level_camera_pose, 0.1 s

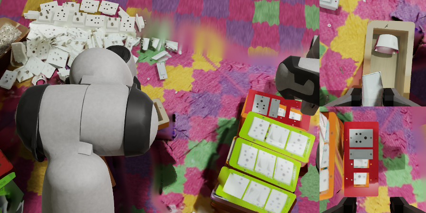R 405 1151 582, 0 100 0, 26 0 97, 39. L -98 1231 566, 2 100 -1, 41 -1 -91, 24. Camera 1318, 0 91 42, 100 0 0
R601788396500600500526500597039 L476808392502600499541499409024

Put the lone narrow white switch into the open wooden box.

R601788396500600500526500597040 L481810387500600500535500406017
